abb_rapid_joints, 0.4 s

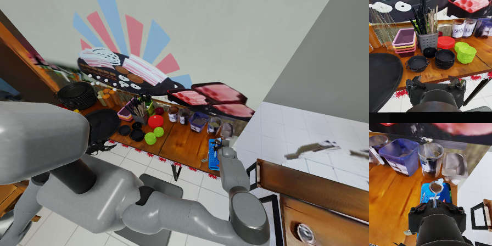R joints 99 19 -161 99 101 -19 -4, 528 -468 136, 58 12 -80, 22 -98 2, 9. L joints 116 -70 -72 -136 -24 34 31, 294 344 124, 78 -19 -59, -23 -97 0, 89. Camera 12 -367 1018, 58 20 -79, 33 -95 0
T_ROB_R: MoveAbsJ [98.9,19.5,-161.5,98.9,101.3,-19.4,-3.7], vmax, fine, tool0;
T_ROB_R: g_MoveTo 9.4;
T_ROB_L: MoveAbsJ [116.4,-69.6,-72.5,-135.6,-23.9,34.4,30.7], vmax, fine, tool0;
T_ROB_L: g_MoveTo 89.4;

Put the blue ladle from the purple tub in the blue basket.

T_ROB_R: MoveAbsJ [83.3,11.6,-149.1,96.4,97.9,-18.0,0.9], vmax, fine, tool0;
T_ROB_R: g_MoveTo 0.0;
